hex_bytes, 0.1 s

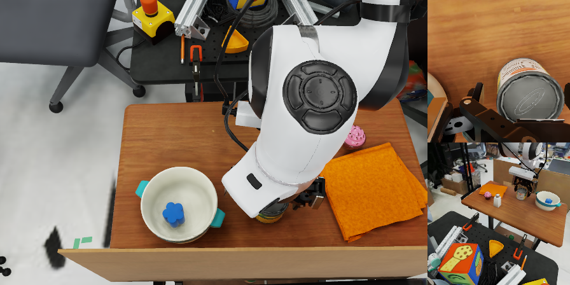R 89 613 195, 0 100 3, 99 0 -14, 89. Camera 645, -1 89 46, 100 2 0

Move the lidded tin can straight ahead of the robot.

8048008008057FF807000
